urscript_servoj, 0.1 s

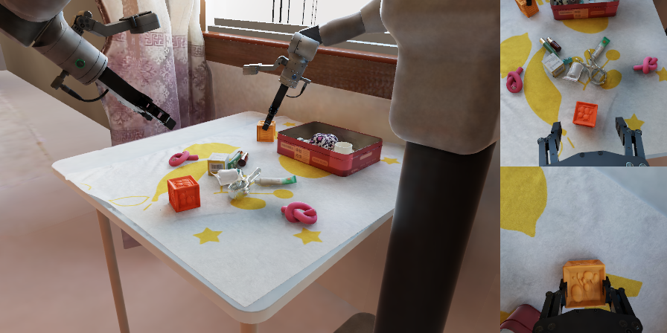R joints 67 28 -91 -56 68 46 12, 579 -135 54, 31 26 -92, 65 -76 0, 45. L joints -69 76 85 -78 -42 -9 -78, 383 327 199, 1 -71 -71, -100 -2 1, 72. Camera -225 623 384, 70 -60 -40, -65 -76 0
servoj([1.1769, 0.4844, -1.5921, -0.9759, 1.1841, 0.7949, 0.2113]) # right
rq_move(96) # right
servoj([-1.2101, 1.3288, 1.4808, -1.3657, -0.7412, -0.1502, -1.3592]) # left
rq_move(0) # left

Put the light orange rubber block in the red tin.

servoj([1.1960, 0.5386, -1.5031, -1.1001, 1.2999, 0.9172, 0.0445]) # right
rq_move(131) # right
